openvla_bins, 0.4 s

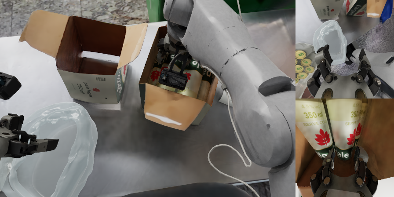R 75 -111 852, -6 33 94, -95 -30 4, 61. L -223 76 592, 45 2 89, 86 23 -45, 87. Camera 912, 0 -35 -94

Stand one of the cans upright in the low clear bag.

128 132 137 128 128 128 98 128 128 128 128 128 128 181
